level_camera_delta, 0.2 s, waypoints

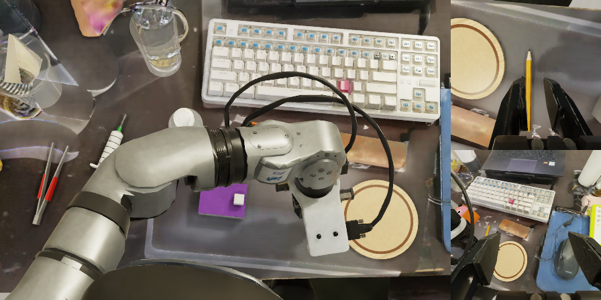R 295 530 95, -22 59 78, 97 5 23, 80. L 123 695 72, 13 94 -30, -99 8 -15, 20. Camera 729, 0 97 23, 100 0 0

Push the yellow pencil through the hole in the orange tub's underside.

R500500500 L505513502502500499501
